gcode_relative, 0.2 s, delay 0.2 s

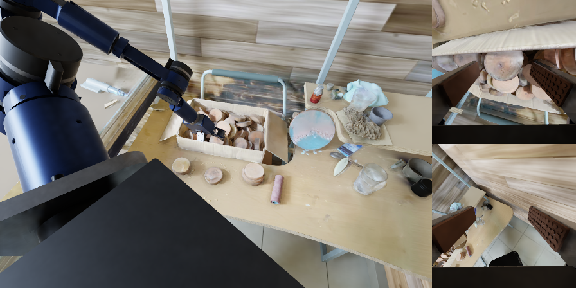R 325 -510 480, 77 -1 -64, -35 -84 -40, 75. L 424 421 87, 49 -8 -87, -29 93 -24, 74. Base. Head 42 50. Camera 8 42 720, 48 43 -77, 67 -74 0

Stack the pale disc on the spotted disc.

T2 G91 G1 X3.8 Y-1.1 Z-8.3 A0.1 B0.1 C-0.2 S75.1
